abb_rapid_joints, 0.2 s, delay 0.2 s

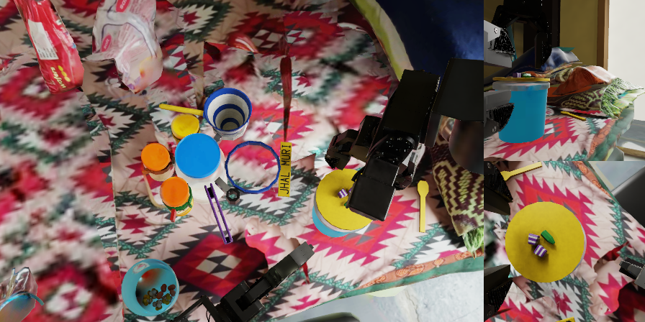R joints -84 -70 102 -124 15 4 73, 348 -251 143, -1 -1 -100, 61 80 -1, 62. L joints -26 41 -96 -107 -62 19 24, 244 -124 116, 42 -91 0, 0 0 -100, 29. Camera 158 6 865, 34 -8 -94, -23 -97 0
T_ROB_R: MoveAbsJ [-84.1,-70.5,102.2,-124.4,15.3,4.1,73.3], vmax, fine, tool0;
T_ROB_R: g_MoveTo 61.9;
T_ROB_L: MoveAbsJ [-25.9,40.6,-96.0,-107.1,-62.4,19.5,24.2], vmax, fine, tool0;
T_ROB_L: g_MoveTo 29.1;

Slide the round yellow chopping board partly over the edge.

T_ROB_R: MoveAbsJ [-83.9,-69.4,102.4,-120.3,15.6,-0.2,71.7], vmax, fine, tool0;
T_ROB_R: g_MoveTo 62.1;
T_ROB_L: MoveAbsJ [-25.9,40.5,-96.0,-107.1,-62.4,19.5,24.2], vmax, fine, tool0;
T_ROB_L: g_MoveTo 29.8;
